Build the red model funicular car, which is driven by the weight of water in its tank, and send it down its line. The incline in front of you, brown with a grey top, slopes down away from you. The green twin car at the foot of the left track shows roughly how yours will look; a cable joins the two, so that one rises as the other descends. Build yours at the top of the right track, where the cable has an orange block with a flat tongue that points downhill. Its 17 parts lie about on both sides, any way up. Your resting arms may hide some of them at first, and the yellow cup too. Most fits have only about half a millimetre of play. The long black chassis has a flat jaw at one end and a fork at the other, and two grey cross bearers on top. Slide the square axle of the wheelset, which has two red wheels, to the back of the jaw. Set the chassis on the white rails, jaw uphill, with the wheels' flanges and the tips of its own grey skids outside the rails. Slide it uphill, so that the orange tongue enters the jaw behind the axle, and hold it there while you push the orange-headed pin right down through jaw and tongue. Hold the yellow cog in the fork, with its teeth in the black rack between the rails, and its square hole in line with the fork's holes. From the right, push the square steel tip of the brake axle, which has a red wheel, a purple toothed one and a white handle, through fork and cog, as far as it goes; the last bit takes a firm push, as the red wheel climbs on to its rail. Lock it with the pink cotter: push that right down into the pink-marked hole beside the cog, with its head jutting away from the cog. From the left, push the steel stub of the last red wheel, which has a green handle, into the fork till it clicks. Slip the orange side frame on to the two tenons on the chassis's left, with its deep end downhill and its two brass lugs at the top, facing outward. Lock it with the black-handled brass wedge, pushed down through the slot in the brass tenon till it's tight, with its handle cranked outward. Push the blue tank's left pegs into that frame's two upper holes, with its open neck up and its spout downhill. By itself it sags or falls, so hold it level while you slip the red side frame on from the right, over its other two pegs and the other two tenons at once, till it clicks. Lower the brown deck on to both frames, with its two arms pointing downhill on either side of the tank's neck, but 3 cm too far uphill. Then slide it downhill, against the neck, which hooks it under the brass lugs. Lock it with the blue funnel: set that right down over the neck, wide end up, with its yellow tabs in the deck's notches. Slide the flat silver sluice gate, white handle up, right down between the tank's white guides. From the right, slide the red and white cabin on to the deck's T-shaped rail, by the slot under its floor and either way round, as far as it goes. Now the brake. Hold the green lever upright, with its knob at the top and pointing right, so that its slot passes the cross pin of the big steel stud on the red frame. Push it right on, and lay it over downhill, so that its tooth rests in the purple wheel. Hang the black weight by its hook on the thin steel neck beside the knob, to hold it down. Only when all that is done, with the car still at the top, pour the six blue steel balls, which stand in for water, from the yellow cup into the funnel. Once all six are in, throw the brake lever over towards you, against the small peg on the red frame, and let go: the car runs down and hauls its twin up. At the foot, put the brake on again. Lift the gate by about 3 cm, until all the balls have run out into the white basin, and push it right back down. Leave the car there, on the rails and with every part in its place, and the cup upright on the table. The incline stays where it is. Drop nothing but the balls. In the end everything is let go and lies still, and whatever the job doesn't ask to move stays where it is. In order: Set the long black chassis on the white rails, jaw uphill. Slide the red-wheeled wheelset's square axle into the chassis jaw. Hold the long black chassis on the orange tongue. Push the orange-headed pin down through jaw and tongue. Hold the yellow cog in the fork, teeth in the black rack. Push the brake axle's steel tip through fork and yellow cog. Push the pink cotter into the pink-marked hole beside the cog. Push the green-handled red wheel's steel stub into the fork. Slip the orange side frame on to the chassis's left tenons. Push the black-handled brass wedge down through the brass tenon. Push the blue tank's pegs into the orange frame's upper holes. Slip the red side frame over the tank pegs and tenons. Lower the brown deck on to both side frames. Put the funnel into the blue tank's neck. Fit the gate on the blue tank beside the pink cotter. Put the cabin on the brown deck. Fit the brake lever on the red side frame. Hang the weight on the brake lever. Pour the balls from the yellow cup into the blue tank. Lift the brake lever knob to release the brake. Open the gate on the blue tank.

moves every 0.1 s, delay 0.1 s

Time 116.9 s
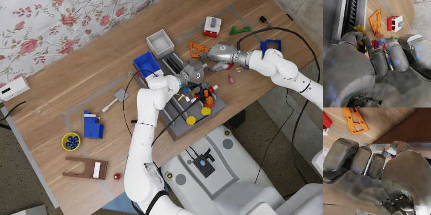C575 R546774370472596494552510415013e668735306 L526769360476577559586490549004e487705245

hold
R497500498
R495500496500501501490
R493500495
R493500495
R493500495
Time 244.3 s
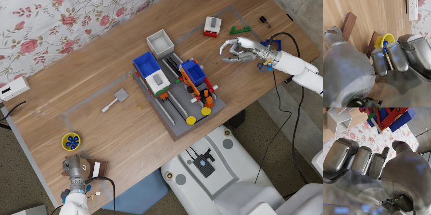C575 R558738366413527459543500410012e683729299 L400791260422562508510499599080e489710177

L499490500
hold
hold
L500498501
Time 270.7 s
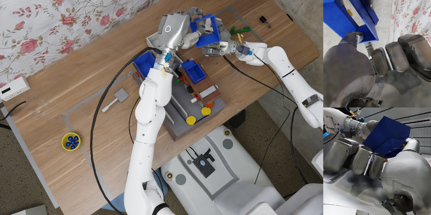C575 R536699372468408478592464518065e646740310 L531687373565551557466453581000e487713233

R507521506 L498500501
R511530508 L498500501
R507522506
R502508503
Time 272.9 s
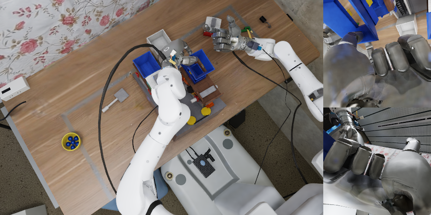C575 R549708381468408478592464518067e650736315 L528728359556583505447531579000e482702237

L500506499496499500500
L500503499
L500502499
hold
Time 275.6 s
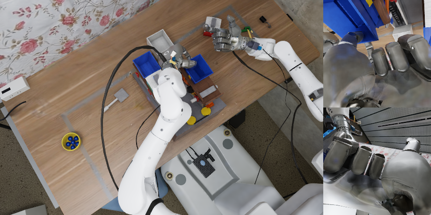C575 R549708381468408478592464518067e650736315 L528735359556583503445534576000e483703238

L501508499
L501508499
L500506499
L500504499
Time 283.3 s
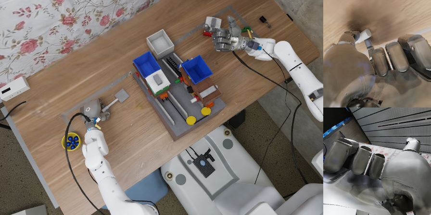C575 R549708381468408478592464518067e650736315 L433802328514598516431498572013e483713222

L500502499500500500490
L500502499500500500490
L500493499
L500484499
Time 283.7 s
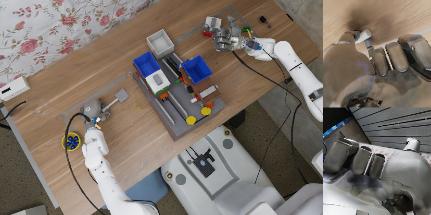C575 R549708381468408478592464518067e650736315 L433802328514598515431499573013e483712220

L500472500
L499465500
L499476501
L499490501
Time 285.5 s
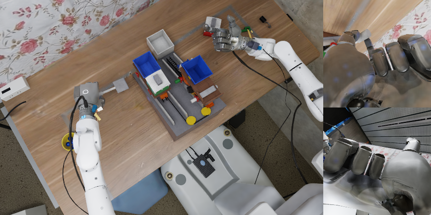C575 R549708381468408478592464518067e650736315 L436756333488598519455478586013e475696205

L510431514504514518490
L513431515504515518490
L519433516504516519490
L522434517505517521490
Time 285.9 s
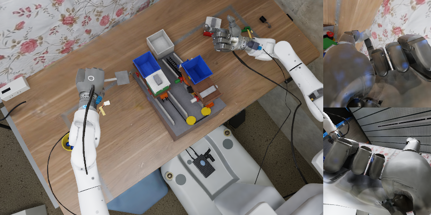C575 R549708381468408478592464518067e650736315 L440732338469591527480466592013e473688204

L532440518505518523490e498491505
L539446519505519523490e498493507
L551458521505520523490
L555467520505520523490
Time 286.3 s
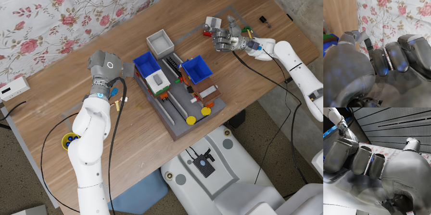C575 R549708381468408478592464518067e650736315 L452711344450576541516461591013e472684206

L562479519504520522490
L565488519504519521490
L568500518504518520490
L569505517503518519490
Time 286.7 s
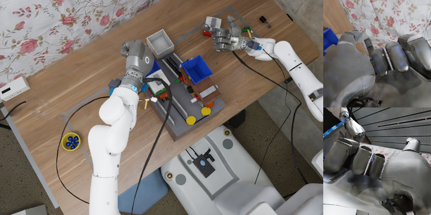C575 R549708381468408478592464518067e650736315 L475704352441556559550467580013e472683211

L569511515502517517490
L568513515502516517490
L563515513502515515490
L558515511502513513490e506515525
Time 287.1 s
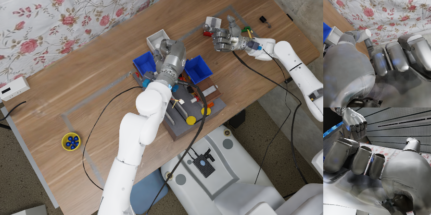C575 R549708381468408478592464518067e650736315 L499708358444538573573481566013e473687219

L549514510502511511490e507514523
L545513508501510509490
L534511506501507507490
L528508505501506506490
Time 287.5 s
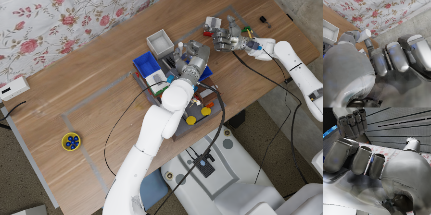C575 R549708381468408478592464518067e650736315 L519714362450527582584492554013e475691227

L518504504501504504490
L513503502500503503490
L506501501
L503500501
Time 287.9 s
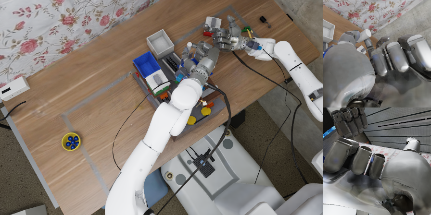C575 R549708381468408478592464518067e650736315 L523715363452525584586496551013e476692230

hold
hold
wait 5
L499503500499500500490
L499506499497501499490
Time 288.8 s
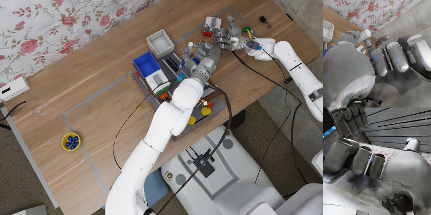C575 R549708381468408478592464518067e650736315 L524715364452525584586496550013e476691231

L499506499497501499490
L499502500
hold
hold
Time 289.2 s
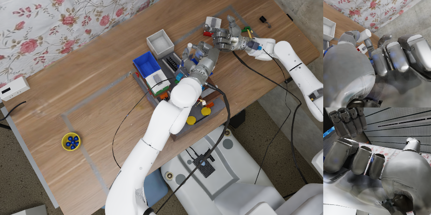C575 R549708381468408478592464518067e650736315 L524717363453527584587497549013e476691231

hold
L501502500
L501505501
L501507501
L500508500
L500505499
L500503500
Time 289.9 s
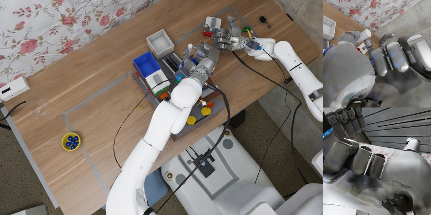C575 R549708381468408478592464518067e650736315 L524719364453527584587497549013e476692231

hold
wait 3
L500504500
L500508500
L499511500
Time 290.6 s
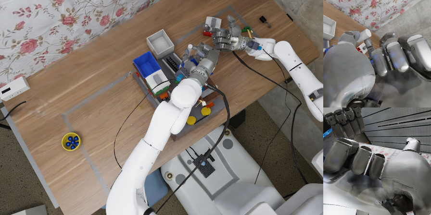C575 R549708381468408478592464518067e650736315 L524720364453527584587497549013e476693231

L499512500
L499512500
L499512499
L499511499
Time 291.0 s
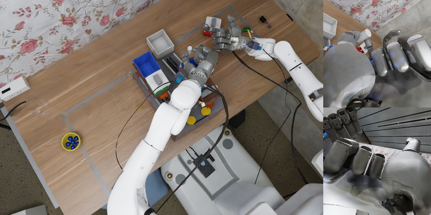C575 R549708381468408478592464518067e650736315 L524724364453527584587497549013e477695231

L499511499
L499508499
L499507499
L499507500
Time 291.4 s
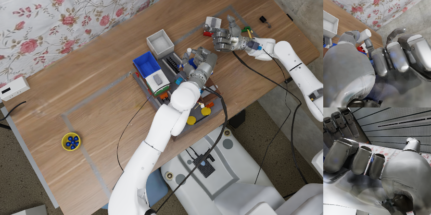C575 R549708381468408478592464518067e650736315 L524727364453527584587497549013e477696230

L499508500
L499508499499500501490
L500508498
L500507498
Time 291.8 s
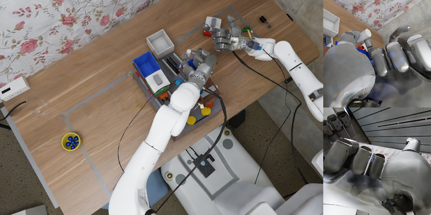C575 R549708381468408478592464518067e650736315 L524730364453527584587498549013e477697230

L500505499
L500504498
L500504498
L500504498
L500504498
L500504498
L500504499
L500503499
L500503499
L500503499
L500503499
L500503499
L500502499
L500502499
L500502499
L500502499
L500502499
L500502499
L500502499
L500502499
L501502499
L501502499
L501502499
L501502499
L501502499
R501503502502501498500 L501502499499500500514
R502506504504501496500 L501501500
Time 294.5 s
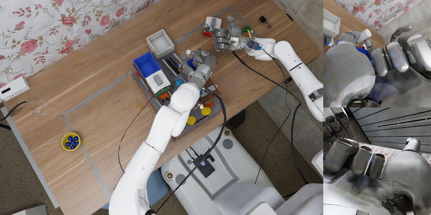C575 R549708381468408478592464518068e651736315 L523730364453527584587498550013e478697229

R504513509510502491500 L501501500500500500512
R504518514514504487500 L500496502
R507522520518505484500 L503494497501500500508
R507526521521505481500 L506493491501500500508
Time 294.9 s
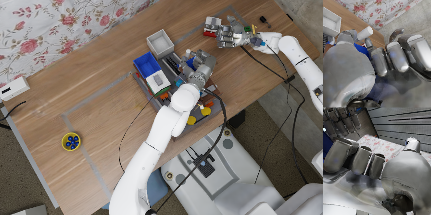C575 R551716386451421463584446505068e654731320 L524731363452527584587498550025e477697228

R508528523523506480500 L512490481
R508527522523506480500 L516488475
R507528522523506480500 L505489483501499499500
R507528522523506479500 L490489494502498499500
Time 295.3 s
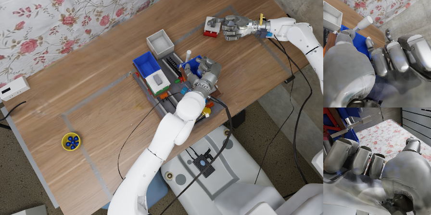C575 R554727394431450449567428480068e659724325 L528731355453529583587499550029e476697225

R507527521523505479494 L470490496501494498500
R507527521523505480494e508492503 L459491493500492496500
R506528521523505480500e507495500 L446490491500489496500
R506526520523505480500 L439491489500488495500
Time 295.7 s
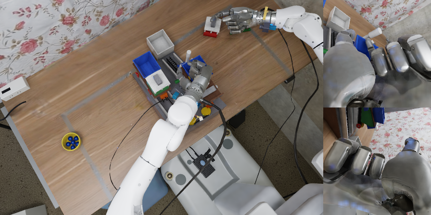C575 R558740405416497446537424447064e663718327 L515730351447534578582496558029e475694216

R508527520524505480500 L442490490500488496500
R507530518523505480500 L448491491500490496500
R506532517522505479500 L460490494501492497500
R506532516522505479500 L466491496501493498500
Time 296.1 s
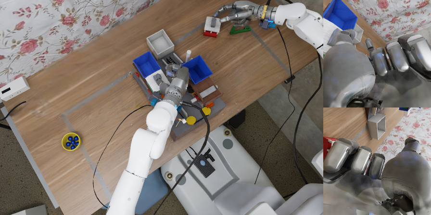C575 R561752415417539460510440421064e667716327 L495730346439539569573492568029e473691208

R505531516522505480500 L478491499502496499500
R505533515522505479500 L485491501502497500500
R505531514521504480500 L492491502
R503529513519503482500e493510498 L495491503
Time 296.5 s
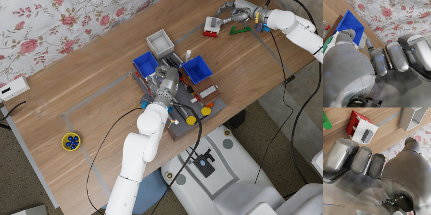C575 R565762422429568481491465407064e668716327 L490730344437540567570491571029e473690205

R502524512516503485500e490511498 L496491503
R500521509514503488500 L497491503
R500516507512503490500 L497491504e501504501
R499514505509502492500 L498491504e501505501
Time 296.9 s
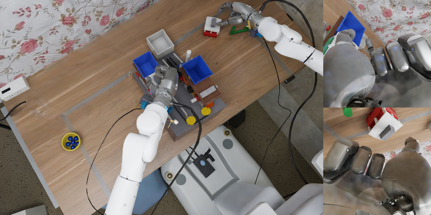C575 R567771428445583503481491402064e665719326 L490730344437540567570491571029e473690205

R497509502505501495500 L499494503
R498505502503500497500 L499497501
R499502501 L499497501
L500498501
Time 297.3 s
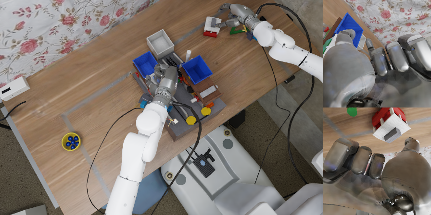C575 R567775430451587510479499402064e663720326 L489728345437539567569491571029e474691205

hold
hold
hold
hold
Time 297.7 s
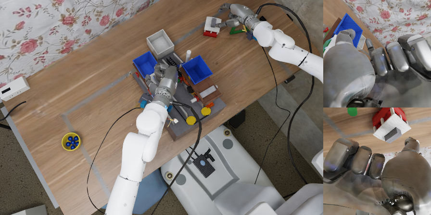C575 R567775430451587510479500402064e663720326 L489728345437539567569491571029e474691205

R496511501
R493521502501501500500
R493524500
R495519500
R497513502
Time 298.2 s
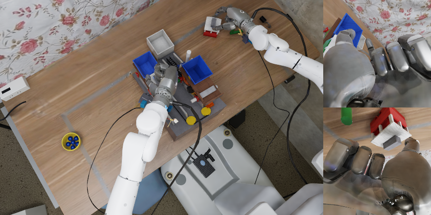C575 R564783430451587511479500402064e659723326 L489728345437539567569491571029e474691205

R497512502
R497508501500500500487
R498502502500500500487
R499498503500500500486
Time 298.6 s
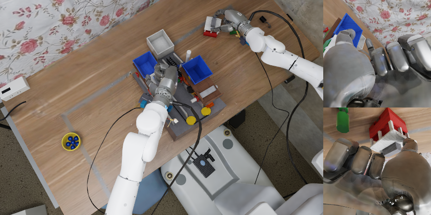C575 R563786430451587511479500402052e657725326 L489728345437539567569491571029e474691205

R499499502500500500491
R499500500500500500460
R499500499500500500462
R499500499500500500466
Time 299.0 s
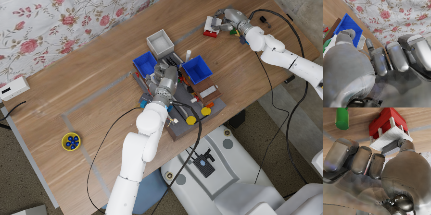C575 R563785431451586511479501402038e656724326 L489728345437539567569491571029e474691205

R499500499500500500466
R499500500500500500466
R500492500
R500484500
R500471501
R501464502
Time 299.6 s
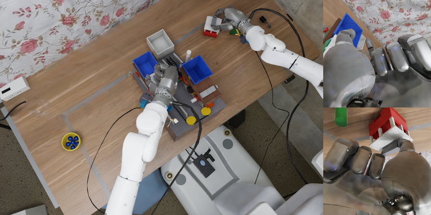C575 R563782430452587511479500402038e657723326 L489728345437539567569491571029e474691205

R500474502
R500487502
R501497501
R502498501
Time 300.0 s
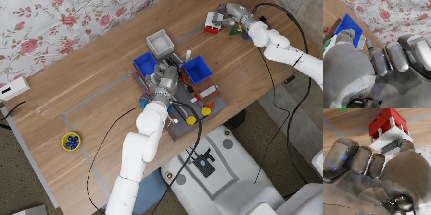C575 R563775430451587511479501402038e659721327 L489728345437539567569491571029e474691205

R502498502
R502498502
hold
hold
hold
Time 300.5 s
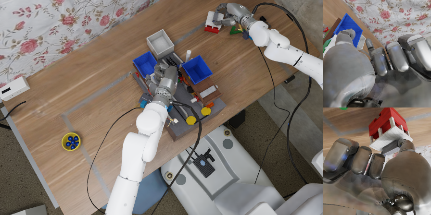C575 R563774431451587511479501402038e660721327 L489728345437539567569491571029e474691205

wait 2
R502495497500499500490
R504490494500498500490
R508476487500495500490
R512466481500492500490
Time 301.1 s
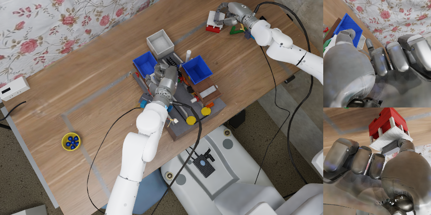C575 R564771429451587510481500402038e663718327 L489728345437539567569491571029e474691205

R515453475501490500490
R517447469501488500490
R515447464500487500490
R515450462500488500490e535472482
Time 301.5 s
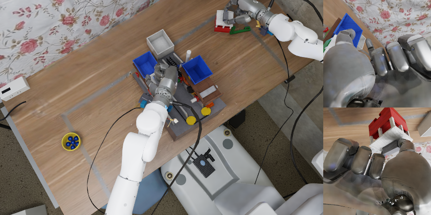C575 R571753419450586502495500400038e678707324 L489728345437539567569491571029e474691205

R512457459501488500490e529485478
R511462458501488500490
R507465453500487499490
R503467448500486500490
